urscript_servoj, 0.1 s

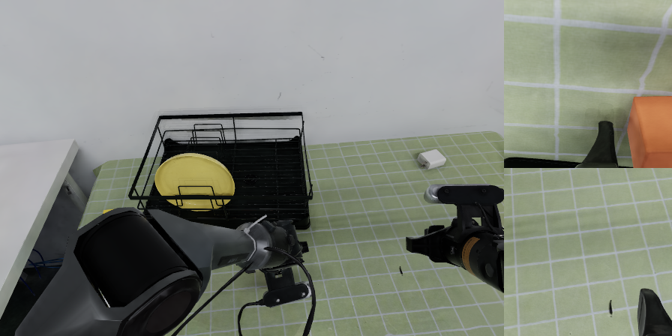R joints 27 75 -26 -72 25 93, 293 -253 173, 66 -9 -75, -9 -100 4, 21. L joints -48 127 -72 38 31 89, 343 30 30, 41 7 -91, -15 99 1, 61. Camera 25 38 651, 68 3 -73, -2 -100 -6
servoj([0.4648, 1.3162, -0.4484, -1.2563, 0.4301, 1.6217]) # right
rq_move(201) # right
servoj([-0.8331, 2.2173, -1.2547, 0.6695, 0.5443, 1.5536]) # left
rq_move(98) # left

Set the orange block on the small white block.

rq_move(202) # right
servoj([-0.8184, 2.2393, -1.2634, 0.6890, 0.5301, 1.5170]) # left
rq_move(101) # left
